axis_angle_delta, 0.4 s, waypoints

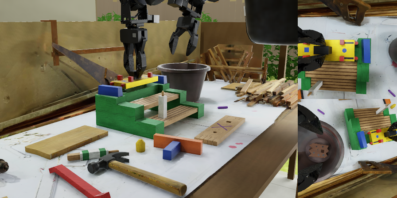R 492 -295 198, 8 33 -94, 97 -24 0, 81. L 490 16 156, 0 -5 -100, -100 1 0, 24. Camera -233 945 351, 56 -79 -23, -81 -58 0

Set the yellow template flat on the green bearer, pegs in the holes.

right position: 0.0 0.0 0.0; rotation: 0.09 -0.90 0.43 0.1; gripper: 8.2
left position: 0.0 0.2 -1.2; rotation: 0.65 0.26 0.71 0.2; gripper: 0.8
